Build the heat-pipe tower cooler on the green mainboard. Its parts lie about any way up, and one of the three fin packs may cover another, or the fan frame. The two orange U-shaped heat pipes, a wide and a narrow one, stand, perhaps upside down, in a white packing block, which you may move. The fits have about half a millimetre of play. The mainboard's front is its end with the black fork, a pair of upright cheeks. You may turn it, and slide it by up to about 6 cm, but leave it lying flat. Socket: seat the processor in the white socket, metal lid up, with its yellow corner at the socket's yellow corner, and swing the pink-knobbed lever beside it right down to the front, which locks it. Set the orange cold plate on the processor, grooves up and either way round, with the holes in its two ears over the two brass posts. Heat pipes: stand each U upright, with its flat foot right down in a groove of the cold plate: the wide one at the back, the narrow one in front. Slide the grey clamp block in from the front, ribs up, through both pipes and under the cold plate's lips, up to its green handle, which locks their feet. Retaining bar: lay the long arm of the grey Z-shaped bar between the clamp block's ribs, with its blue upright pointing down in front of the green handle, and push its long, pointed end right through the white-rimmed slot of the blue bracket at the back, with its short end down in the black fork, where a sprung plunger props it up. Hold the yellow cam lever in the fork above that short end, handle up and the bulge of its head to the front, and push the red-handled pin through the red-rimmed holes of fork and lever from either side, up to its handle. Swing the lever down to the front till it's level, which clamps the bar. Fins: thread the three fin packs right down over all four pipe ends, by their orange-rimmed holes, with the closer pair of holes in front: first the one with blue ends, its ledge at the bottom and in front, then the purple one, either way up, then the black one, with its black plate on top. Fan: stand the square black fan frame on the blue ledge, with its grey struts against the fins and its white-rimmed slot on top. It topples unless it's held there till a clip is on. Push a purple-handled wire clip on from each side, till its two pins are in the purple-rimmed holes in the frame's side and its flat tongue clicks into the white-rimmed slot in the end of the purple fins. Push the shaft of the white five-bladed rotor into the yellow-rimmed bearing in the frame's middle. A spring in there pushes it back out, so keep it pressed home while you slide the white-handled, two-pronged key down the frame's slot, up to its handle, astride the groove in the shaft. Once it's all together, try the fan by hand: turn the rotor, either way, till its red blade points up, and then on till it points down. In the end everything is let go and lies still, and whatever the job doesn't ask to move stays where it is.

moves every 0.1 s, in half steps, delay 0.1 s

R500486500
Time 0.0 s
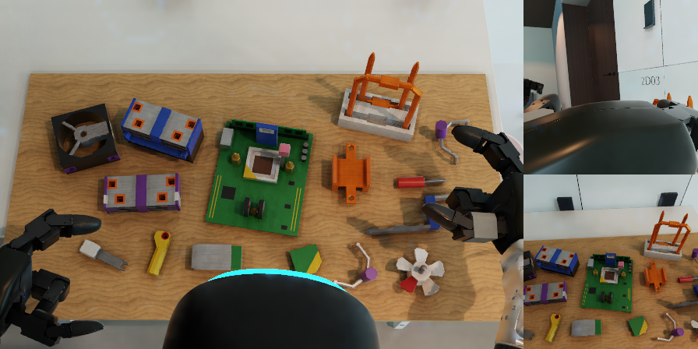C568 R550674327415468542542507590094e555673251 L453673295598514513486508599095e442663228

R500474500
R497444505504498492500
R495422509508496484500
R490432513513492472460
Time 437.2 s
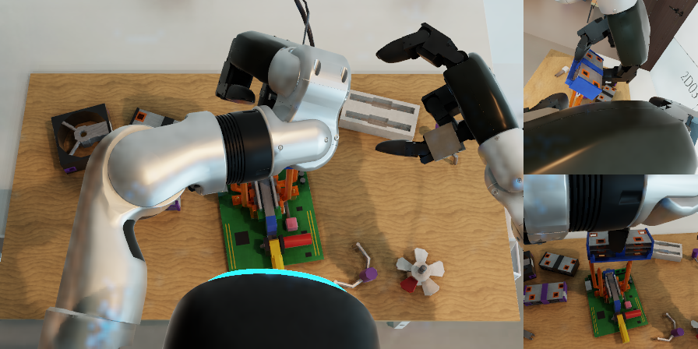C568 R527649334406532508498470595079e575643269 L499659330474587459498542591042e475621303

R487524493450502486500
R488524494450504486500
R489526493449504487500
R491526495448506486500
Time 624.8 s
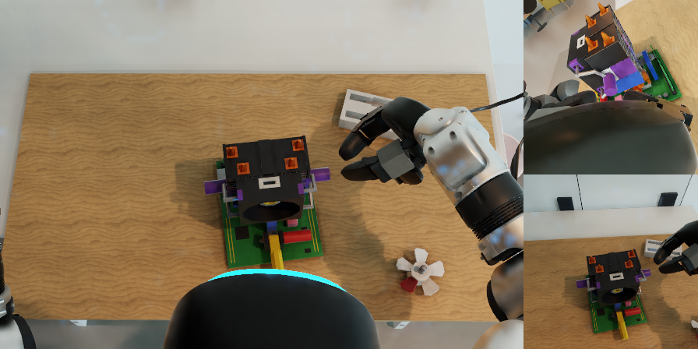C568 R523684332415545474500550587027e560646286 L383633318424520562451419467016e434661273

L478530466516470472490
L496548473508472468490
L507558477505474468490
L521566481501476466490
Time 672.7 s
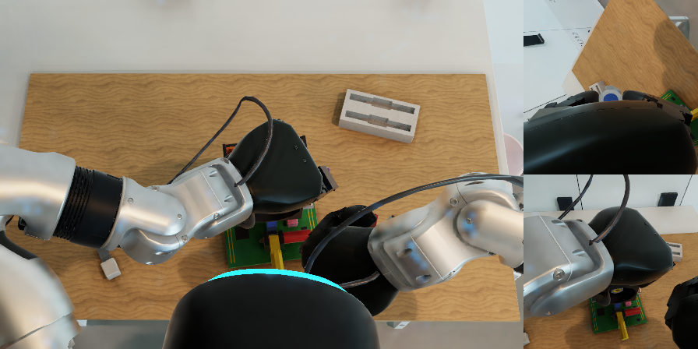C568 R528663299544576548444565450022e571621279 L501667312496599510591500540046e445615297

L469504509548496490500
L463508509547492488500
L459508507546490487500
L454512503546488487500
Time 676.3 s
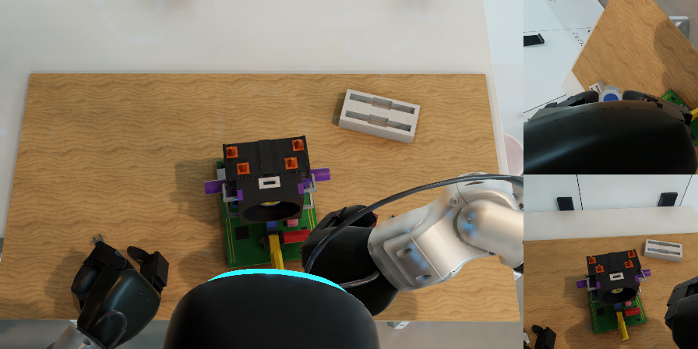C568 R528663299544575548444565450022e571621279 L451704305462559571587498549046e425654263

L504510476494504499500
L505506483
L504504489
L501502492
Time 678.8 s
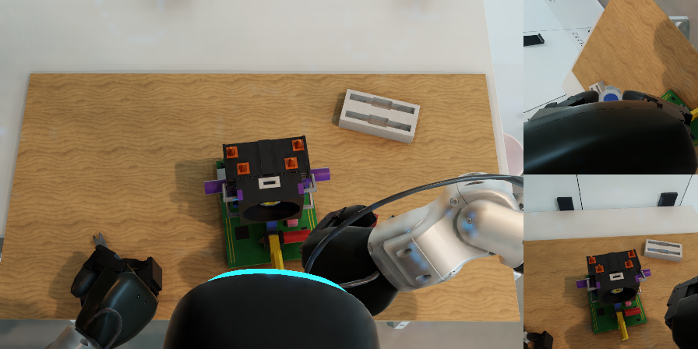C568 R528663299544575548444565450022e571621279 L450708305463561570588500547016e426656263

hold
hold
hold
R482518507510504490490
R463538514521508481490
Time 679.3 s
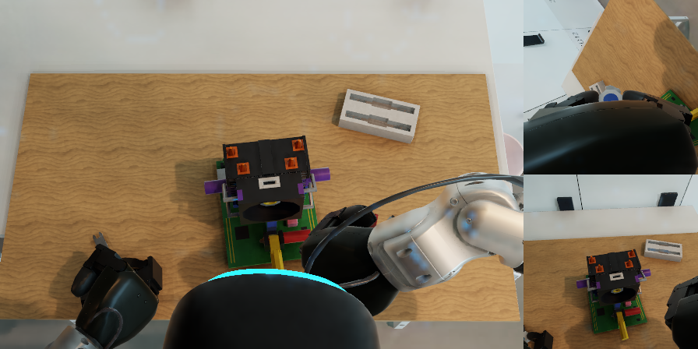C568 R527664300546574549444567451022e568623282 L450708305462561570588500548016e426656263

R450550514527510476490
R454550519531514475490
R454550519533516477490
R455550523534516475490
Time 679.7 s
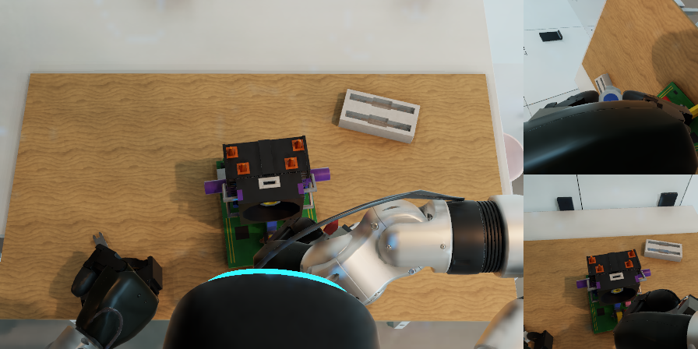C568 R516673302557558557453581464022e556630292 L450708305462561570588500548016e426656263

R457548527534516475490
R463544524533514477490
R475530520525512483490
R481524518522510485490
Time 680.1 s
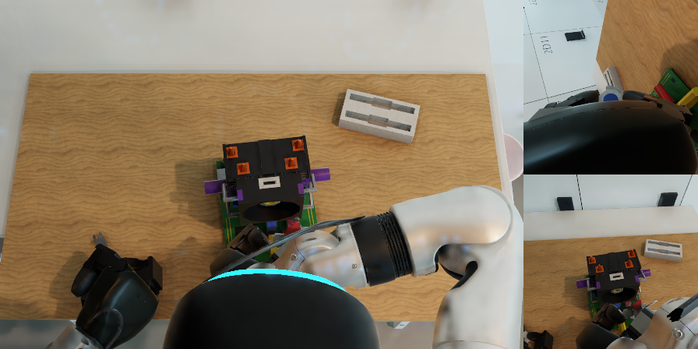C568 R508682305568540561463591482022e541639296 L450708305462561570588500548016e426656263

R482520517518508488490
R480518513515504490490
R484514512513504490490
R486512511511502491490
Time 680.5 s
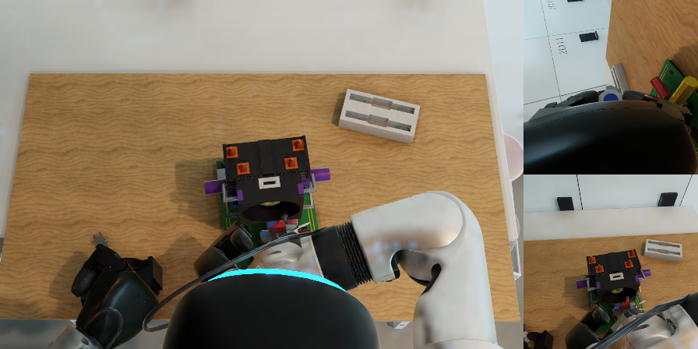C568 R505685307573530561469595491022e534642296 L450708305462561570588500548016e426656263

R489510509511502494490
R490508510507502497490
R490506513506500498490
R491504515506500498490
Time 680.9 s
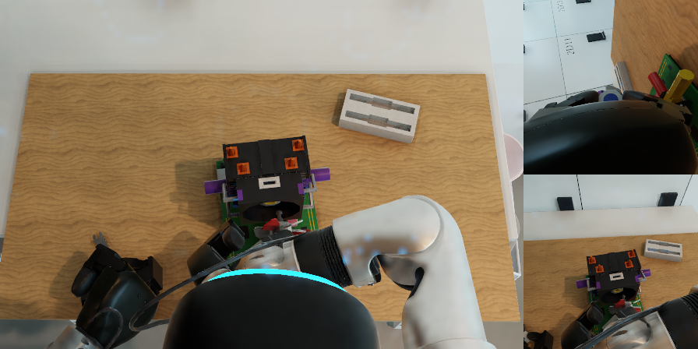C568 R504687308575525561472596495022e531644296 L450708305462561570588500548016e426656263

R493502511
R495498507e490488503
R495496504e493488503
R497498500
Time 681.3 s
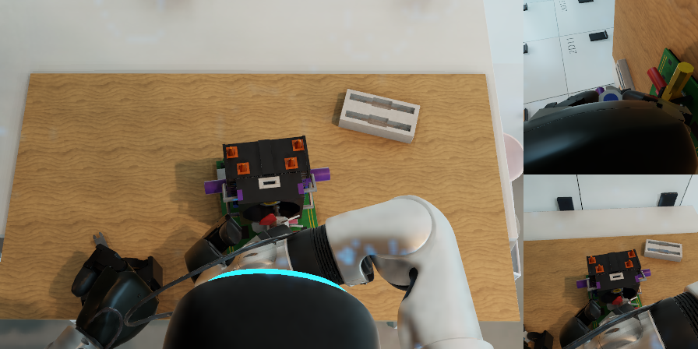C568 R503687310576523561473596498022e530643296 L450708305462561570588500548016e426656263

R498500497
R496498498
R496498498
hold
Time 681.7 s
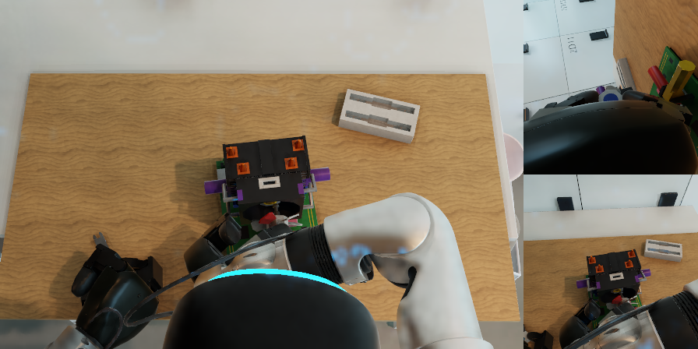C568 R503687310575523562473596498022e529643296 L450708305462561570588500548016e426656263

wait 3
R498500501
R498500504497500500490
R497500505
R498500507
R499498508
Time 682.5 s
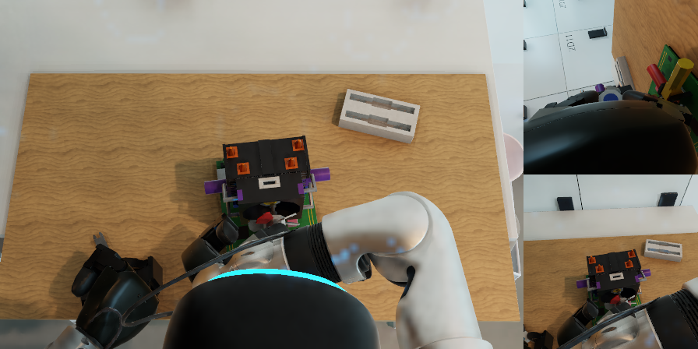C568 R502687311575524562473596496022e529642296 L450708305462561570588500548016e426656263

R499498508
R499500508
R499500508
R499500508
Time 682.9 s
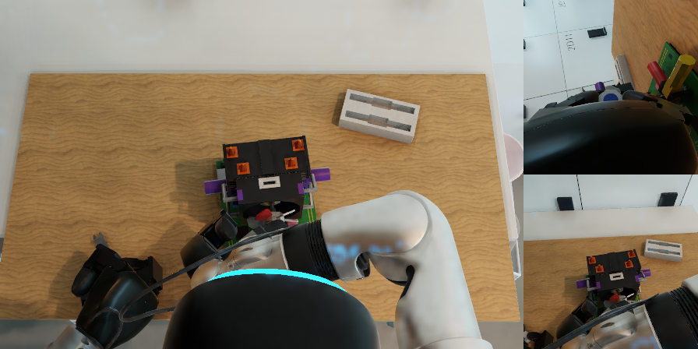C568 R502687312575524562473596496022e528642296 L450708305462561570588500548016e426656263

R499498508
R499498508
R500498510
R500498510
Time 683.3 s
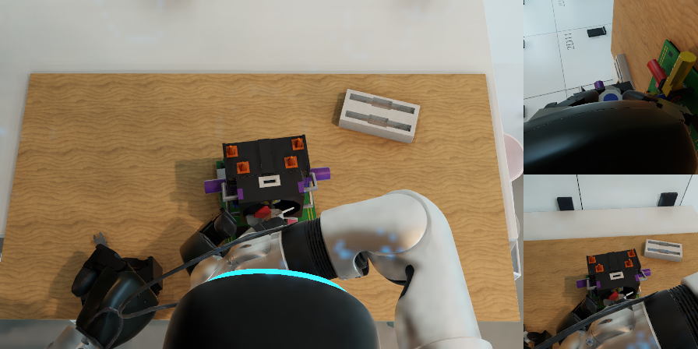C568 R502687312575524562473596496022e528641296 L450708305462561570588500548016e426656263

R500498510
R501498507
R499498506
R501498504
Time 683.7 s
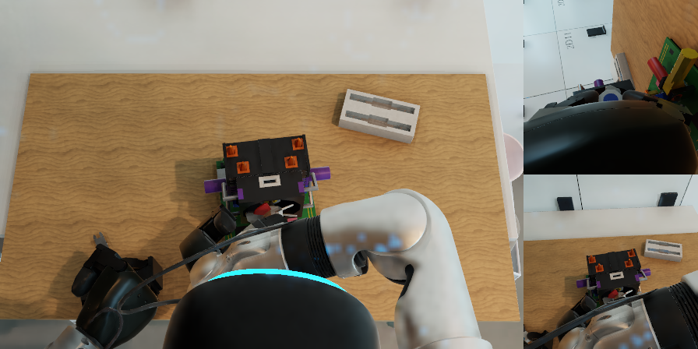C568 R502687313575524562473596496022e528641296 L450708305462561570588500548016e426656263

R501498504
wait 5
R501500504
R501500507
R501500507
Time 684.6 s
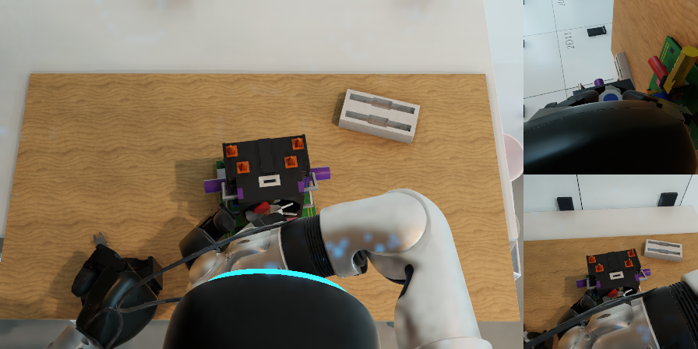C568 R501687314575524562473596496022e528641296 L450708305462561570588500548016e426656263

R501500507498498501490
R501502507
R501502507
R499502508
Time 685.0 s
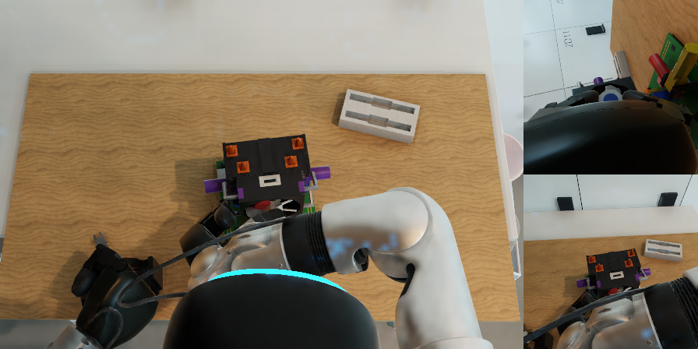C568 R502688315574525562472596495022e528640296 L450708305462561570588500548016e426656263

R500500510
R498500507
R495502504
R496502501
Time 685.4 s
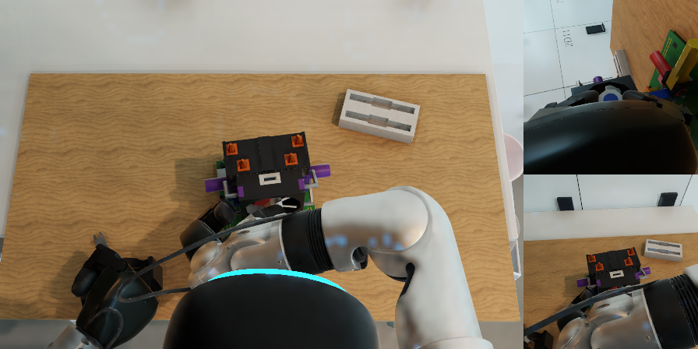C568 R501687316574524562473596495022e528640296 L450708305462561570588500548016e426656263

hold
R503502500
R506502501
R506502501
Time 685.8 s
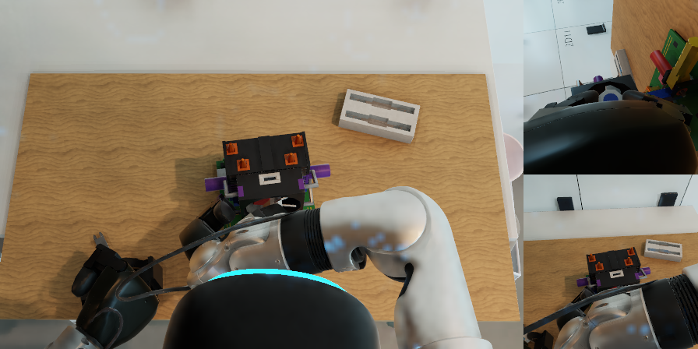C568 R502687316574525562472596495022e528640296 L450708305462561570588500548016e426656263

R504502502
R501502502
R498502501
hold
hold
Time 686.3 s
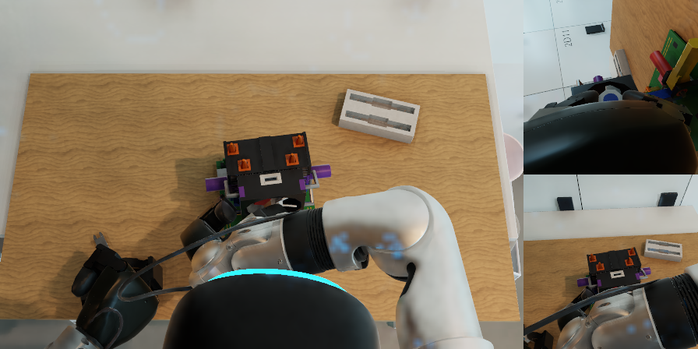C568 R502687316574525562472596495022e528640297 L450708305462561570588500548016e426656263

hold
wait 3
L500486500
L500472500
L496446527500492503490
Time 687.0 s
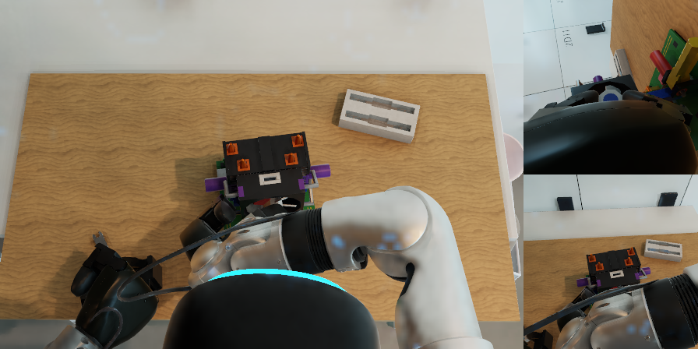C568 R501687316574525562472596495022e528640296 L450706305462561570588500548016e425653264

L493428552499482508490
L492440567496476511490
L495464571494474512490
L491480572494472512490
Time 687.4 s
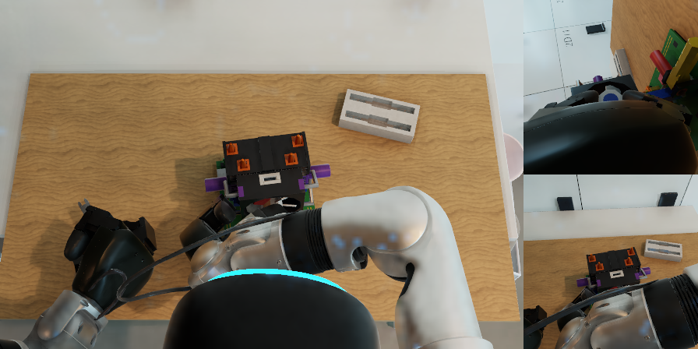C568 R501687316574525563472596495022e528640296 L449696316451559564582506557016e424647269

L487478574493468511490
L490474577493468508490
L490472574492468506490
L497460579488464502490
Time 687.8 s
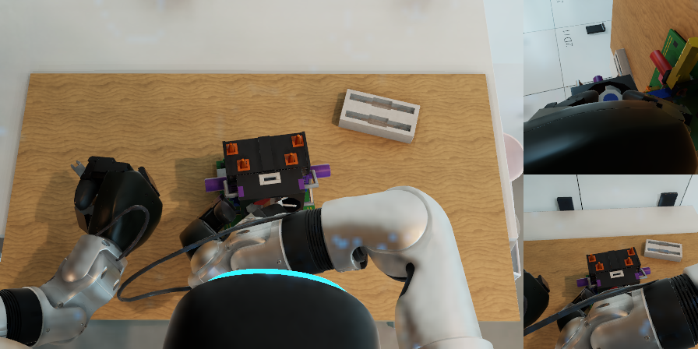C568 R501687316574525563472596495022e528640296 L448692329437558552570513570016e427646277

L502446586483460495490
L515436583477460487490
L523434571474464480490
L536434555470472475490
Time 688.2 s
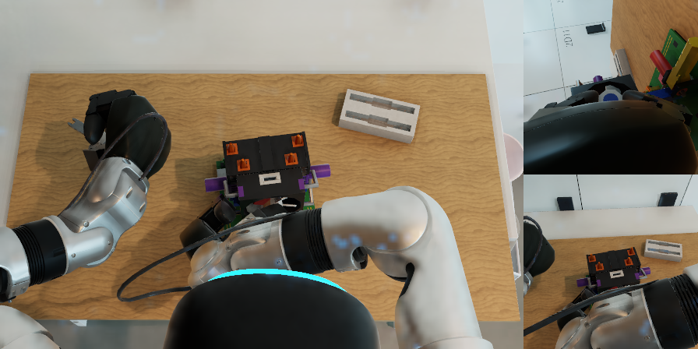C568 R501687316574525563472596495022e528640296 L451683344431566530555520581016e432641287

L545434543469478471490e537454547
L555436530467488468490
L559438519467494465490
L562446507467502465490
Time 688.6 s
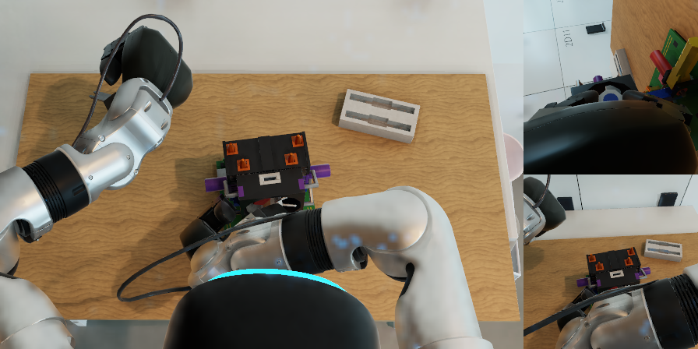C568 R501687316574525563472596495022e528640296 L460673349441580510552529580016e438635294

L565444504468506464490
L567444498470512465490
L566446493471516467490
L566450486473520466490
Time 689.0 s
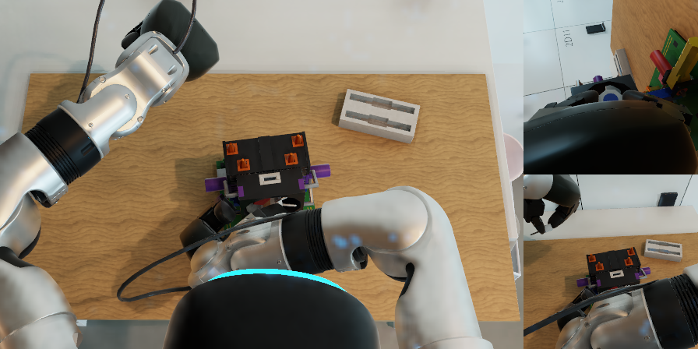C568 R501687316574524563472596495022e528640296 L470666348455589496562534570016e443630298

L566452483473522466490
L563454480475522466490
L562454479477524465490
L558458474477526465490
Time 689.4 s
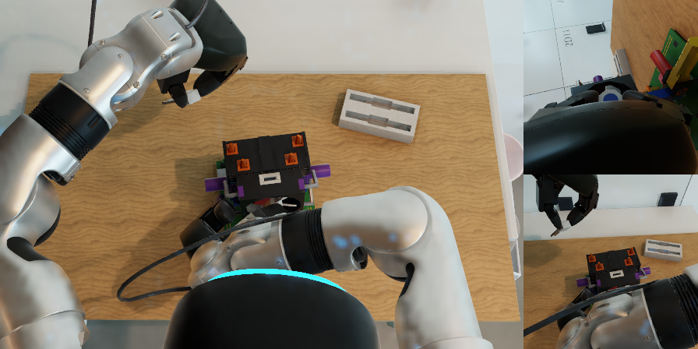C568 R501687316574524563472596495022e528640296 L480662344469594484576534555016e447629300

L557460472477526465490
L556462471478526463490
L555464469478526463490
L551468467480526462490
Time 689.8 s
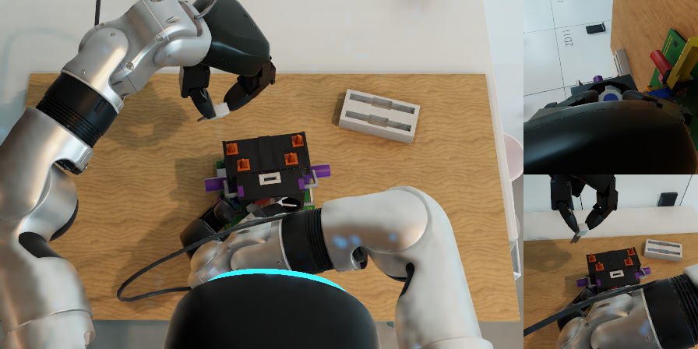C568 R501687316574524563472596495022e528640296 L488659338482595473588527538016e449629301

L548474464479524461490
L546476461478522459490
L541478462478520459490
L533476474485514468490
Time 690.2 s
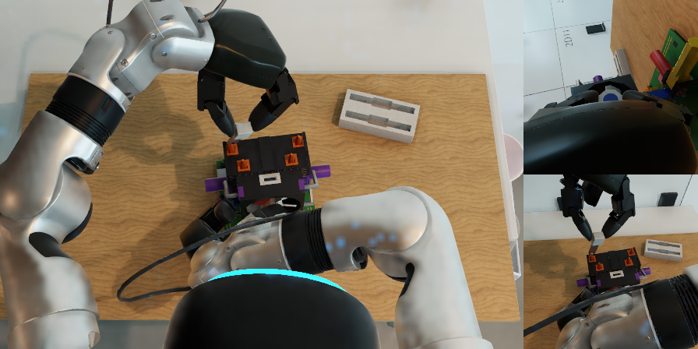C568 R502688316574524563472596495022e528640296 L493659333494592461595517525016e451632302

L533482477488512472490
L525484483490508475490
L523488481489510473490
L520486484491508476490
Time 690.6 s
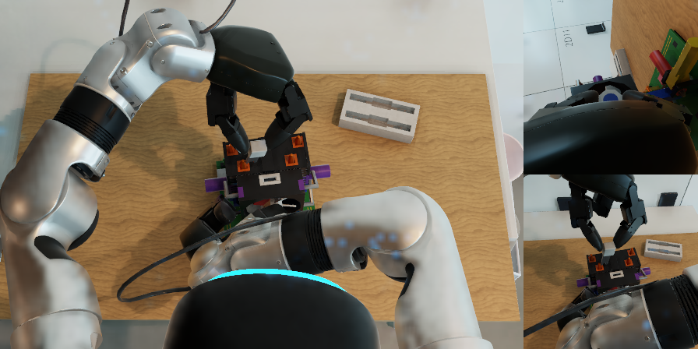C568 R501688316574524563472596495022e528640296 L498661327503587452598505517016e452635301

L517482492495506481490
L513484497500502487490
L511488501501502489490
L510492503503500490490
